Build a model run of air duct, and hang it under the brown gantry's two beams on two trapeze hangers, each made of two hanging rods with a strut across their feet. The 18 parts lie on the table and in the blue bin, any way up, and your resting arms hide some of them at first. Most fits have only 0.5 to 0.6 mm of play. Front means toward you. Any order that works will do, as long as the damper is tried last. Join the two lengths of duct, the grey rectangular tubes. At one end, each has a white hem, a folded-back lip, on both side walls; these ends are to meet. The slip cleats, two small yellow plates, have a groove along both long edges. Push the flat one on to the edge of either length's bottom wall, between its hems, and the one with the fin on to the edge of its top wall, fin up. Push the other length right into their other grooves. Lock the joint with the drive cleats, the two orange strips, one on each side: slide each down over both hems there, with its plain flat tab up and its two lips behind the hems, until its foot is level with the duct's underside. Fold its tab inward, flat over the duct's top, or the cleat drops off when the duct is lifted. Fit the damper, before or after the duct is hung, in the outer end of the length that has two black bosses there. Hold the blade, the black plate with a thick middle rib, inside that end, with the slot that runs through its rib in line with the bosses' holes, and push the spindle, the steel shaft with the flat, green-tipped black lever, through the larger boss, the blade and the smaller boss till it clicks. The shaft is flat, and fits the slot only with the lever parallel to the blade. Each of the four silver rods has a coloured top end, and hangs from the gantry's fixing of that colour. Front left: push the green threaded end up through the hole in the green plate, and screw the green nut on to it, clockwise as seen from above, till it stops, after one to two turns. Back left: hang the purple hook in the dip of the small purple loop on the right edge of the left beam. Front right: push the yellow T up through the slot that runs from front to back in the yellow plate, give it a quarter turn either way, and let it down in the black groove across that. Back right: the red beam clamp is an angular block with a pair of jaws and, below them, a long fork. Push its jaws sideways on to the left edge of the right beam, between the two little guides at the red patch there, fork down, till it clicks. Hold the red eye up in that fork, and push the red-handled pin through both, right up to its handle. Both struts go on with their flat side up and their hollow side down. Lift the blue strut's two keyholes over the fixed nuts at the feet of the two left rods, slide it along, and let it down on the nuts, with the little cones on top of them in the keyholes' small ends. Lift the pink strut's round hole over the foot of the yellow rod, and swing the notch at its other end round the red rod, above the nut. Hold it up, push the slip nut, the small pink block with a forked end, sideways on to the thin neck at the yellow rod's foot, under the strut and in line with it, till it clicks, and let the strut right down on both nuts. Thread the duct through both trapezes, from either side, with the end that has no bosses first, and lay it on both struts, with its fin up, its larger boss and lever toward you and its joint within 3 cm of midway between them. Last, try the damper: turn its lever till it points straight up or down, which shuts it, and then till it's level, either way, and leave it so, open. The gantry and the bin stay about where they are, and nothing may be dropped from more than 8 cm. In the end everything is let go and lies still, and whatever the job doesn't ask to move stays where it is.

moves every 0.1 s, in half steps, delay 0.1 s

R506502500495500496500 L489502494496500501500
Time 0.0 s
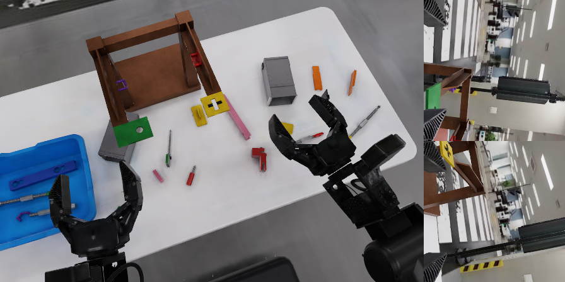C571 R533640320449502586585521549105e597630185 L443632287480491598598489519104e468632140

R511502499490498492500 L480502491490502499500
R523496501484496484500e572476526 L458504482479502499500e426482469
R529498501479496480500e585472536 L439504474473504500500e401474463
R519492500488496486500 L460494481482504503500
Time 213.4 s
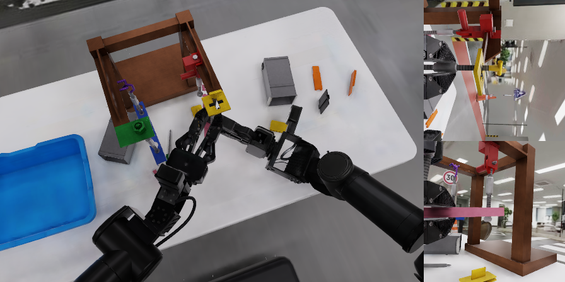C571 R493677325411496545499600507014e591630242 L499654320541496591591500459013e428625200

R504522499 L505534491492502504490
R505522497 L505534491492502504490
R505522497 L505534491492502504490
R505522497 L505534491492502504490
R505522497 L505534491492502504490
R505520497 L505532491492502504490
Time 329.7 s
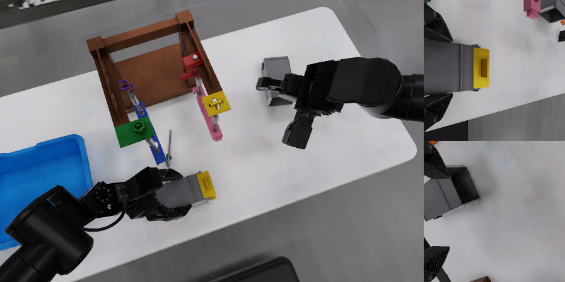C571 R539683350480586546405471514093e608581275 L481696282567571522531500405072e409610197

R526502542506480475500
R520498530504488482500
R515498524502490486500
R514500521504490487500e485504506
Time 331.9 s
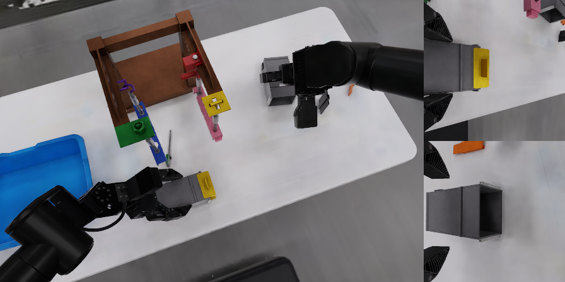C571 R546692366495587549401500489093e589584281 L481696282567571522531500405072e409610197

R503534511
R504522508
R504518508
R502516507
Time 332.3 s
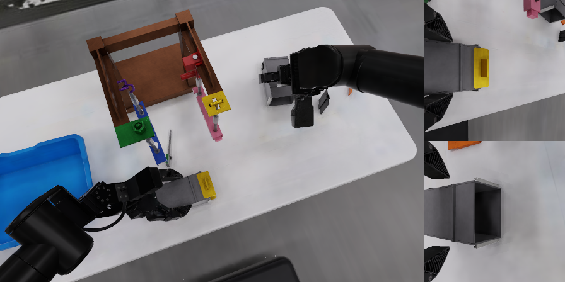C571 R546697369495587550401500489093e584588281 L481696282567571522531500405072e409610197

R503516505
R501514504
R501514504
R503514505
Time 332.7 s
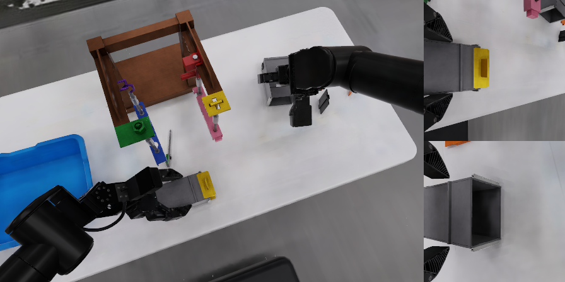C571 R546700370495587550401500489093e580590281 L481696282567571522531500405072e409610197

R503512505
R502508501500502500460
R501504498500502500460
R501502498500500500460
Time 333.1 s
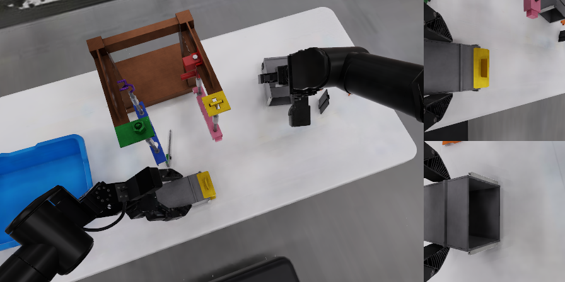C571 R546702371495587550401500490079e577592280 L481696282567571522531500405072e409610197

R501502498500500500460
R500502500500500500460
R500502500500500500460
hold
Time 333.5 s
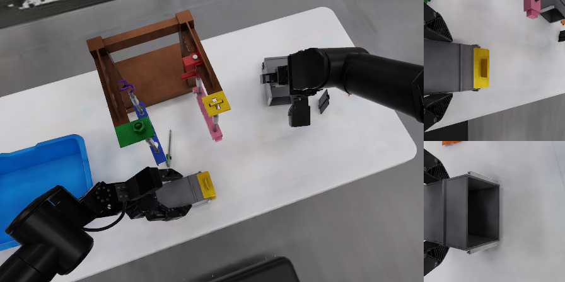C571 R547702371495587550401500490072e578592281 L481696282567571522531500405072e409610197

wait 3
R499490497
R499478496
R499458489
R496440488499504502490
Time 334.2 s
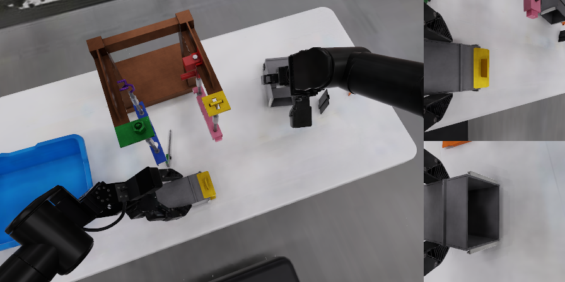C571 R547700369496587549401501490072e581590281 L481696282567571522531500405072e409610197

R486454466499516502490
R478474446501524503490
R471496427499526504490
R476502427499530502490
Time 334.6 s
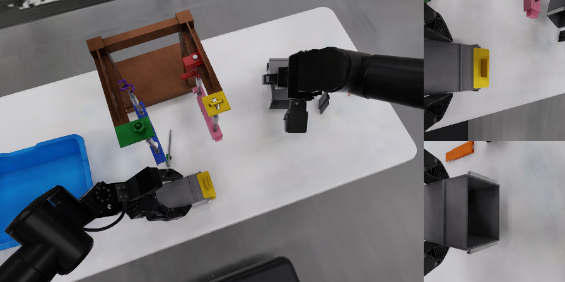C571 R547693361503587549400502504072e591585280 L481696282567571522531500405072e409610197

R479502449499520502490
R479502449499520504490
R487498443501530503490
R481502449499520502490
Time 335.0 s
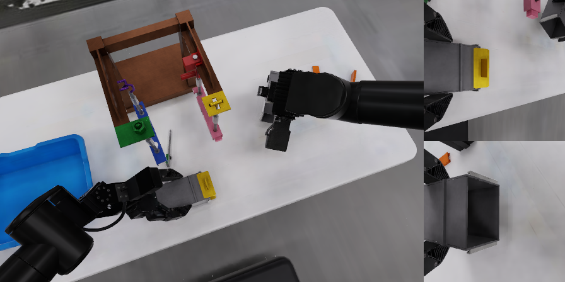C571 R544693350513587548403501524072e593589279 L481696282567571522531500405072e409610197

R481504448499520502490
R483500442502530501490
R479504447499518502490
R479502449499518504490e493530489
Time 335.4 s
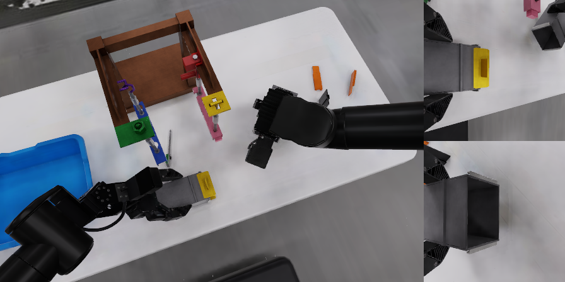C571 R542694338521587545409501541072e592593277 L481696282567571522531500405072e409610197

R485498443502530501490e485536487
R479504449499520502490
R479504449499520504490
R487500443501530503490
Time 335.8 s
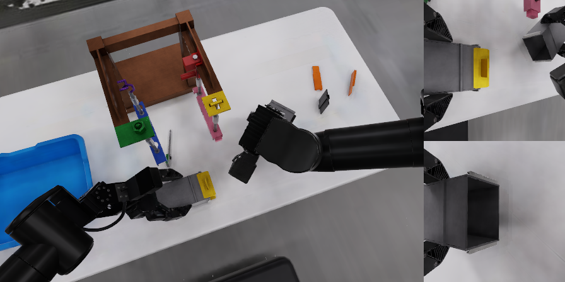C571 R539695327528587541417501556072e589599275 L481696282567571522531500405072e409610197

R479504449499520502490
R483504455500518500490
R490500459502520501490
R487504458499516502490
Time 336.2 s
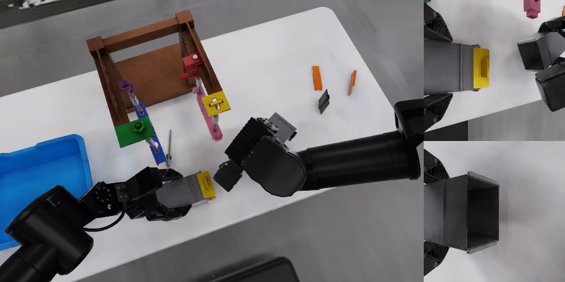C571 R537695317534587536428500569072e584603274 L481696282567571522531500405072e409610197

R494502468500514500490
R492508479500510500490
R496514486500508500490
R499512491500506500490e482498503
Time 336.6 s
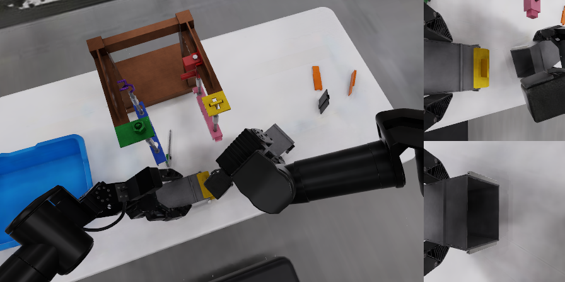C571 R535696311537587533434499576072e580606272 L481696282567571522531500405072e409610197

R499510491e484496505
R498502499503502499490
R498508499
R499512504
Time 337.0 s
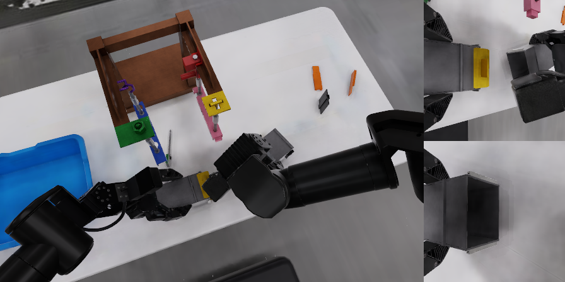C571 R535699309538587532436500577072e578607272 L481696282567571522531500405072e409610197

R501512503
R499504502
hold
R497498503
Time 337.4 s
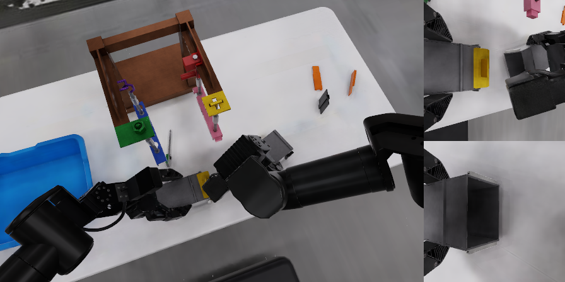C571 R535701309539587532437500577072e577608272 L481696282567571522531500405072e409610197

R499498504
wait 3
R499502504
R499506504
R497508503
R497510501
R498506499
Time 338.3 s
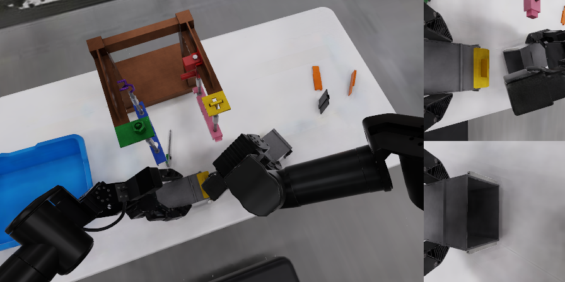C571 R535702310538587532437499578072e576608272 L481696282567571522531500405072e409610197

R501504498
R500500500
hold
hold
hold
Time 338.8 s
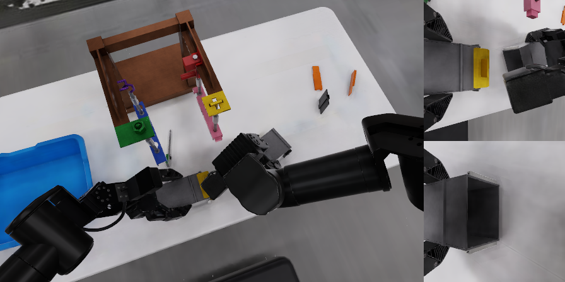C571 R534702311538587532437499578072e576608272 L481696282567571522531500405072e409610197

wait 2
R501500498500500500529
R501500498500500500529
R500500500500500500526
R500500500500500500512
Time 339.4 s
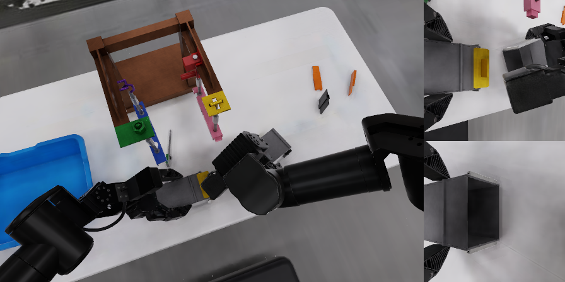C571 R534702310538587532437499577093e576608272 L481696282567571522531500405072e409610197

hold
hold
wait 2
R498500499496500505500
R499502497492500510500
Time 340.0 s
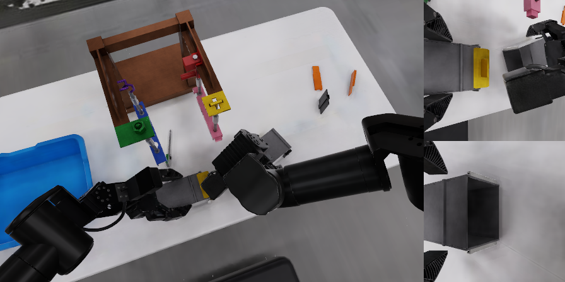C571 R534702310538587531437500577101e577608271 L481696282567571522531500405072e409610197

R497500497486502518500
R494500494479502525500
R492498499478502529500
R492498498477500530500
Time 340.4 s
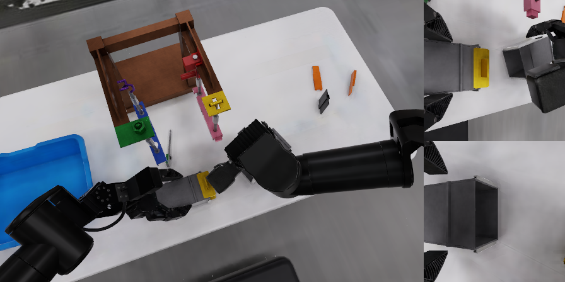C571 R534703309525595520437500578101e585607271 L481696282567571522531500405072e409610197

R492496498478500529500
R494496498478502529500
R494498500480502529500
R499498504481502527500
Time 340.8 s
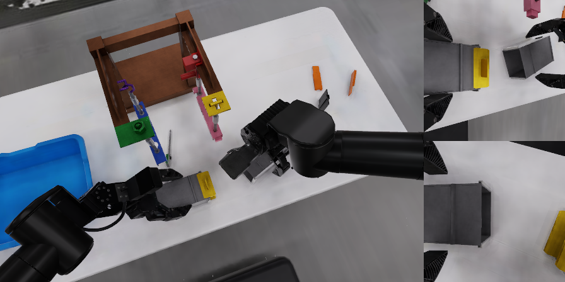C571 R531703307503600503437500577101e596604269 L481696282567571522531500405072e409610197

R497498501479502527500
R499498504479504527500
R503500505485502520500
R504502506490502511500
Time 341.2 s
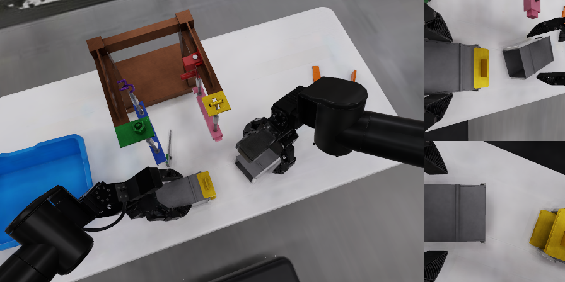C571 R530702307484598488437499578101e602603268 L481696282567571522531500405072e409610197

R501502503494502506460
R501500503499502502460
R500500500500500500460
R500500500500500500460
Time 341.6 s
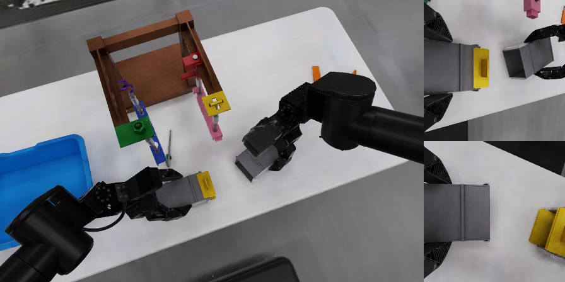C571 R530703307480597484438500578074e602603267 L481696282567571522531500405072e409610197

R502500501500500500460
R499500502500500500460
R499500502500500500460
hold
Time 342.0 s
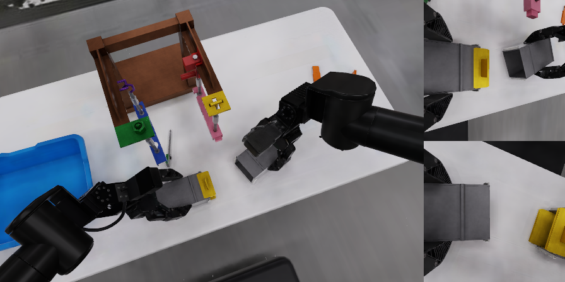C571 R530703307480597484438500578072e602603267 L481696282567571522531501405072e409610197

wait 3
R489490490500506500490
R479482480500514500490
R459486465499522502490
R454496462500526500490
R458500461499520502490
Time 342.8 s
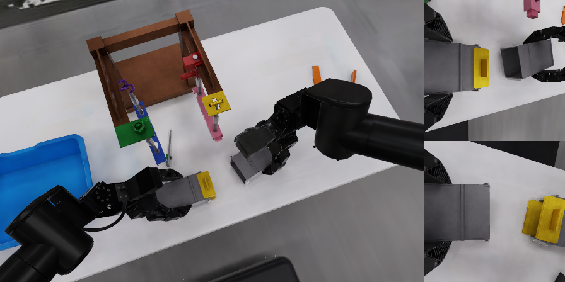C571 R526701303479597488449500586072e603604266 L481696282567571522531501405072e409610197

R466498468501516503490
R474500477500514500490
R472498476499510502490
R478498482499510502490
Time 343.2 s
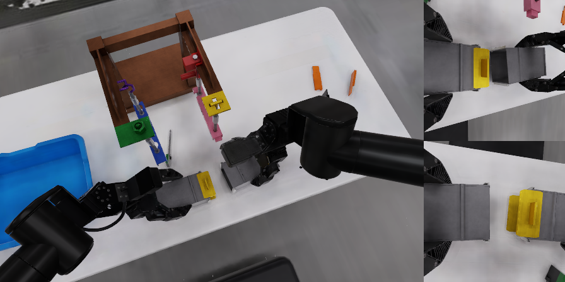C571 R520701298477597491460500592072e601608265 L481696282567571522531501405072e409610197

R483498486500508500490
R485498489500506500490
R485498489500506500490
R487498489500506500490
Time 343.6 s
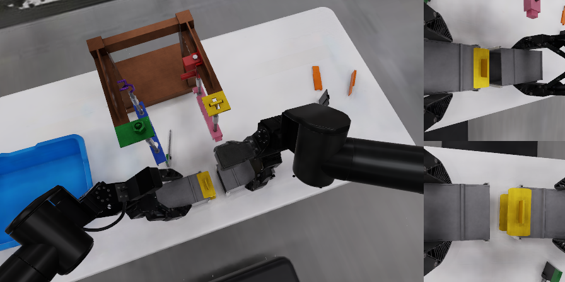C571 R517701295477597492466500594072e599610264 L481696282567571522531501405072e409610197

R485498487499506502490
R488498492
R493498496
R496498499
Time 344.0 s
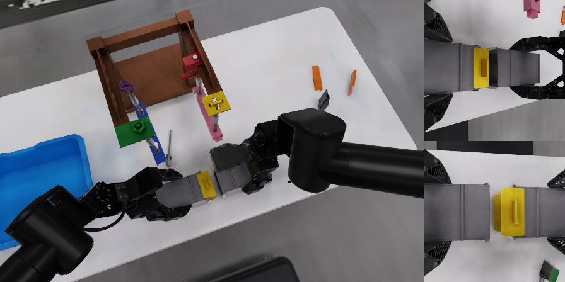C571 R515701294477597493469500595072e598611263 L481696282567571522531501405072e409610197

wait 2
R492500498
R489502496
R487504494
R489506496502500501490
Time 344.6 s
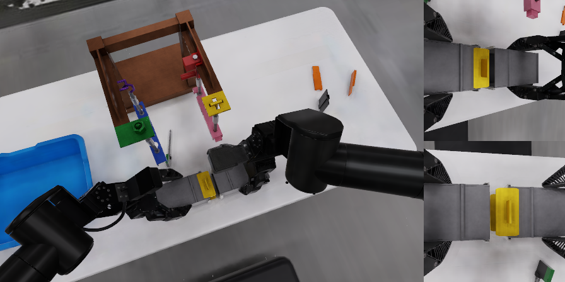C571 R513701293476597493469500595072e597612263 L481696282567571522531501405072e409610197

R493506496
R499506497
R503508499
R502508501
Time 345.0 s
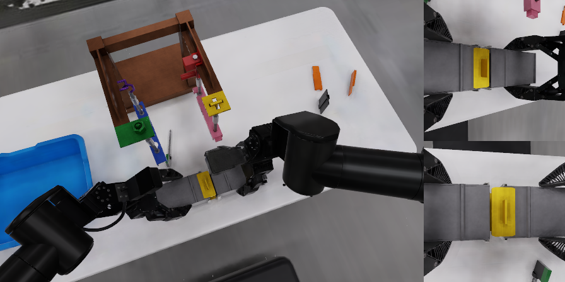C571 R512702293476597493469499595072e596612263 L481696282567571522531501405072e409610197

R501508498
R501504498
R500500500
hold
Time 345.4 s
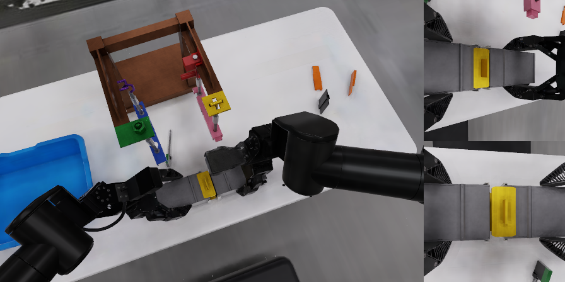C571 R512703293476597493469499595072e596613263 L481696282567571522531501405072e409610197

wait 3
R502500501
hold
R500500500
R494500498
R490500497
R489500494
R490500497
R489500496
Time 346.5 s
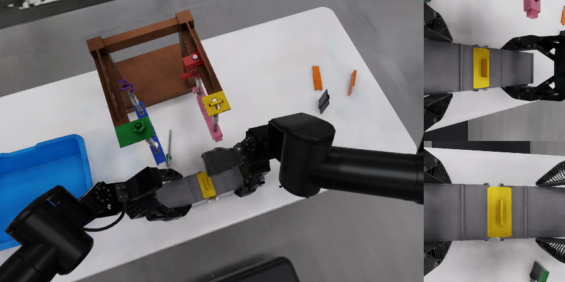C571 R510703292476597493469499595072e594613263 L481696282567571522531501405072e409610197

R489500496
R489500496
R488500498
R490500499
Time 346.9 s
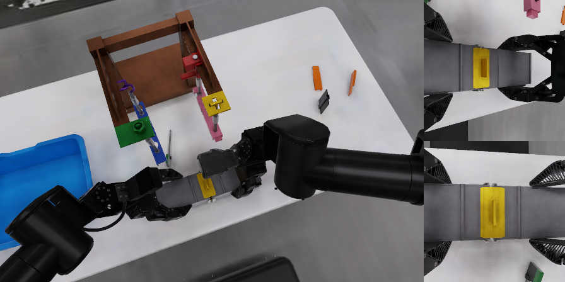C571 R508703291476597493469499595072e593614263 L481696282567571522531501405072e409610197

R490500497
R492500498
R492500498
R492500498
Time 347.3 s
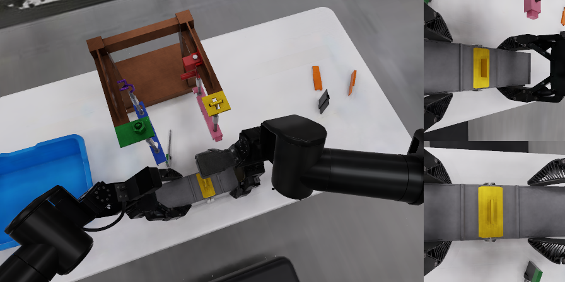C571 R508703291477597493469499595072e592614263 L480696282566571522531501405072e409610197

R492500498
R493500496
R493500496
R495500496
R495500496
R496500499 L503500499501500498524
R500500500 L503500499501500498524
R500500500500500500524 L503500499500500500521
R500500500500500500524 L500500500500500500509
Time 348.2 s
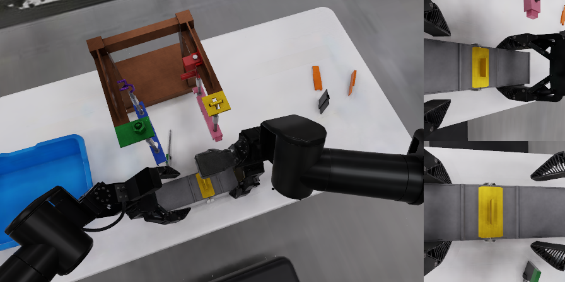C571 R507703291476597493469499595073e592614263 L481696282567571522531501405090e409610197

R500500500500500500521
R500500500500500500509
hold
hold
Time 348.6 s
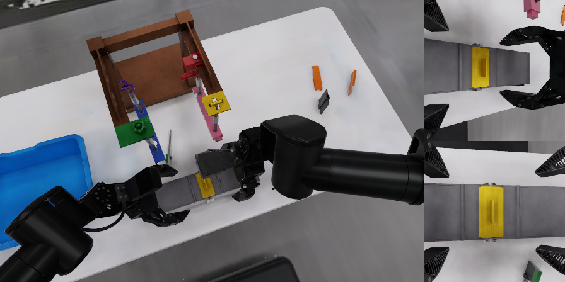C571 R508703292476597493469499595095e592614263 L481696282567571523531501405095e409610197

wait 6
R502490501 L492492498
R504480499 L485484495
R511456504 L471464493
R516438508 L461448491499498497500
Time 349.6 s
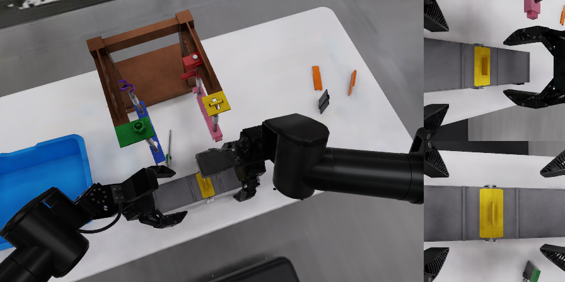C571 R509700291477597493469499595095e593613264 L479694281567571522531500405095e407608196

R529446526501510503460 L469434498494492494460
R541464535503520503460 L482428503487486489460
R537482529501516503460 L494446504490490491460
R536492526501518504474 L496452507492490491460
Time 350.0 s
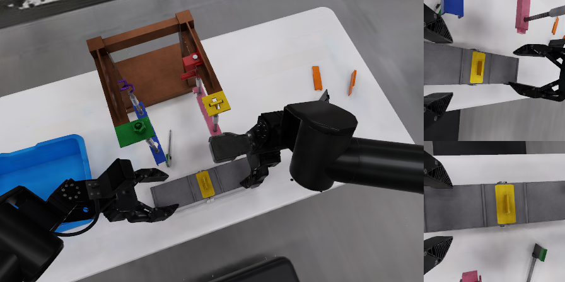C571 R515691296475597496477498597063e600609264 L474682280570568522537492408063e402603192

R548496539503524503487 L501446504487486487461
R558498542503526503494 L497440510487486487472
R555498543503526505500 L497452510487486487486
R557498544501528504500 L497460510485484487500
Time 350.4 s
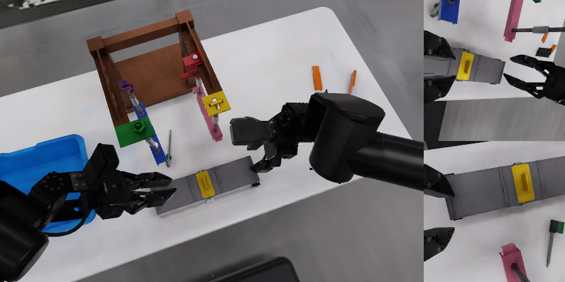C571 R525690303472596502493496600044e606609260 L474671280574564522544479413020e400600191

R557498544501528503500 L498464508485484487500
R559500545503528503500 L495472509487484487500
R559500545503528503500 L496484507485484487500
R559500545501526503500 L496492505485486489500
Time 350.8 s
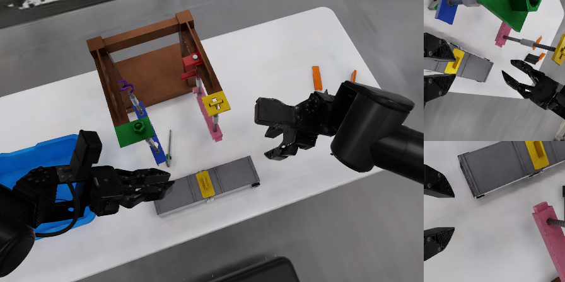C571 R536690312470595509512494599044e612609256 L474664282578558524551464422018e400599191

R559498545501526504500 L498498506485486489500
R563498546503528505500 L499500508485484487500e509518497
R561500545503528503500 L496506505485484487500e510520495
R557500544503528503500 L497504503489488490500
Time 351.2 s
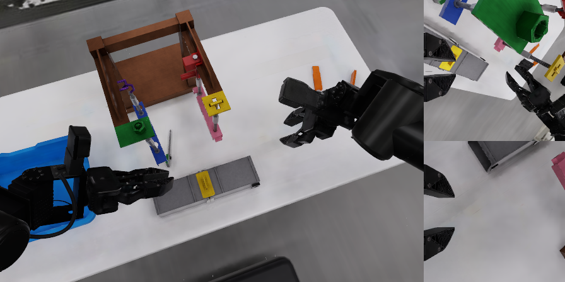C571 R547689321470594516531494595044e615609252 L474663283581553526554451432018e400600191

R558500547503528503500 L497504503491492495500
R554500541501526504500 L499502502493494496500
R551500542501530504500
R553498549503534505500
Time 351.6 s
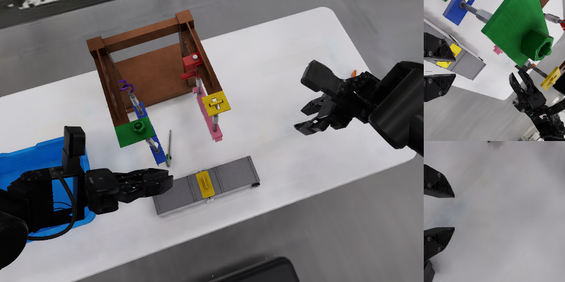C571 R558689330471593523549493587044e616611250 L474664283582550528555444438018e401602190

R537498533503524503500
R533500534503528503500
R535500541502536507500
R534498545502540507500
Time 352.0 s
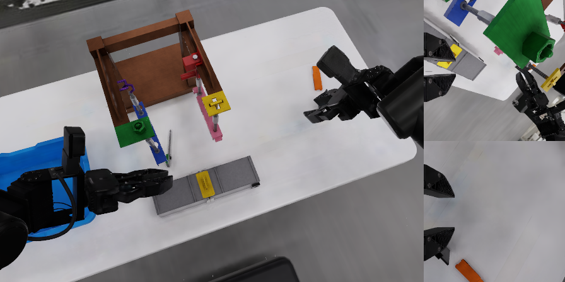C571 R566689339475591532566493574044e613614249 L474664283582551528556444438018e401602190

R529498545502540507500
R519496544504538508500
R523496545504540506500
R520496542504540508500
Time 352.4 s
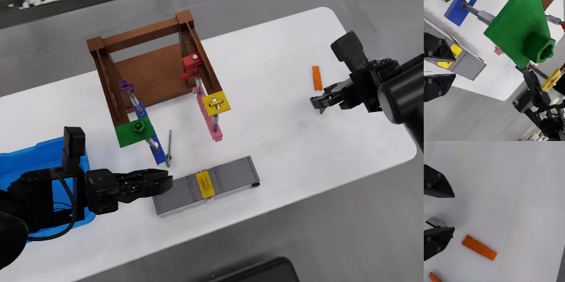C571 R572689348481590540585494552044e604619250 L474664283582551528556444438018e401602190

R520496542503540509500e453510516
R520496542502538507500e454506519
R521498538502534507500
R509498524502524507500
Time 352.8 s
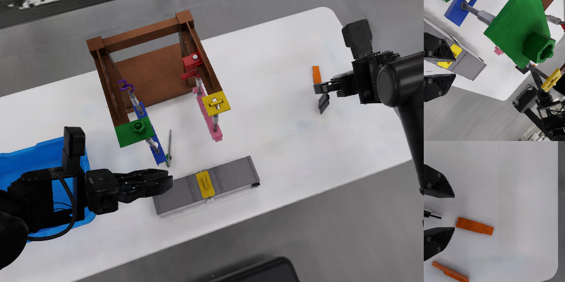C571 R576688356490588546596497527044e594622253 L474664283582551528556444438018e401602190

R513498519501520504500
R510498520501518503500
R509500518501516503500
R506500515501514504500
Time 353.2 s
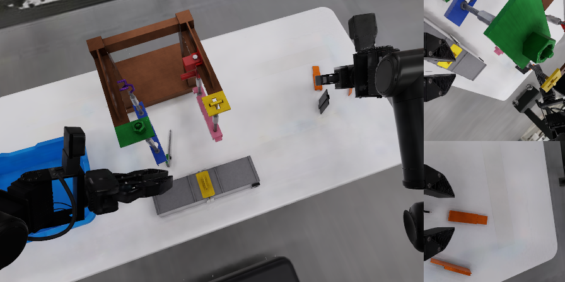C571 R578688361494587549599499513044e587623255 L474664283582551528556444438018e401602190

R508500513501514503500
R508500513501514503500
R504500512501512503500e495494509
R507498511501510503500e502494507
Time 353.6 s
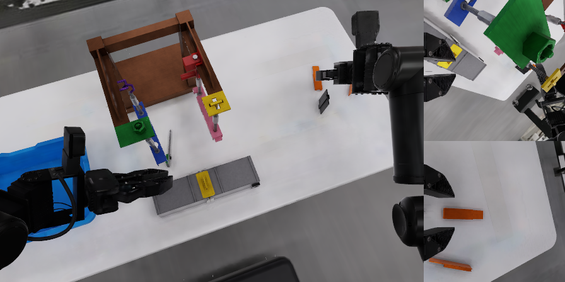C571 R579688364497587550600501504044e584622257 L474664283582551528556444438018e401602190

R509500505
hold
hold
hold
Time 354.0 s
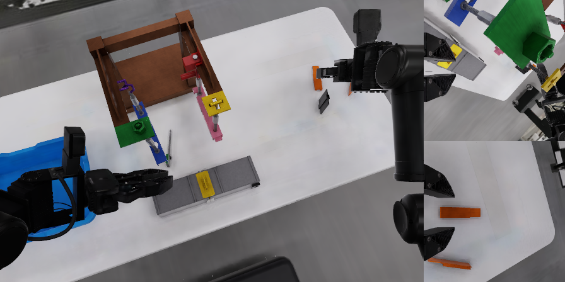C571 R579688365498586550600502501044e584622258 L474664283582551528556444438018e401602190

R501508503
R500516506
R500538513
R498550518
R499536508
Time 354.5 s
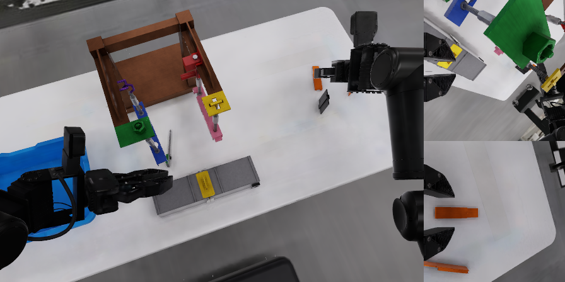C571 R579693367498586551600502500044e583621259 L474664283582551528556444438018e401602190

R500528506498502499500
R502528513
R497532510
R498522506
